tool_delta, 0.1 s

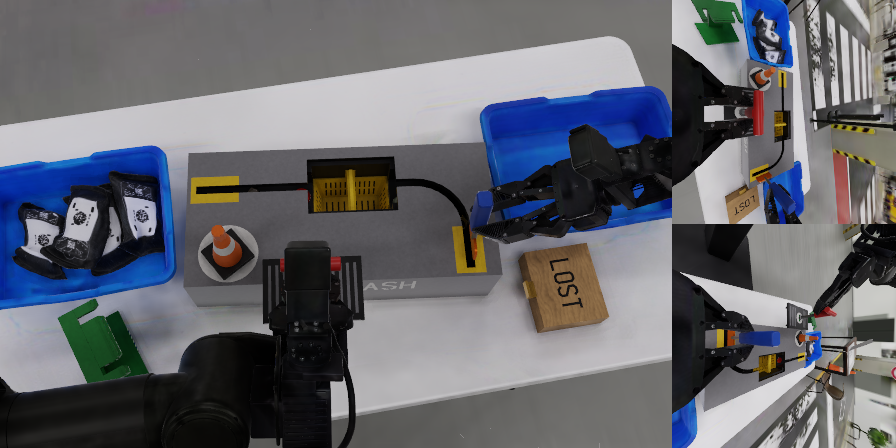R 199 892 354, -80 60 -3, -4 0 100, 24. L -30 844 253, -2 73 68, 100 1 2, 21. Camera 1118, 0 93 36, 100 0 0

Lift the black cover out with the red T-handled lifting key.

R500500500500500500476 L472495498500499500479
